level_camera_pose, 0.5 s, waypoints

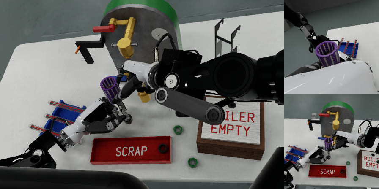R -180 510 363, -91 40 -11, -2 21 98, 37, tips -42 121 189, -44 177 205, -49 122 152, -69 128 142, -89 134 133. L -180 600 363, 97 -23 -6, 6 1 100, 14, tips 37 103 197, 40 153 209, 44 111 154, 66 116 149, 87 119 142. Camera 714, -18 81 56, 98 22 0
R455628341409540489498521598037t500500500i500500500m500500500r500500500l500500500 L455650341597477494506501600014t500500500i500500500m500500500r500500500l500500500

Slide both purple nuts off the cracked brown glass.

R455614341409540490498521598022 L455650341597477494507501600000t500499500
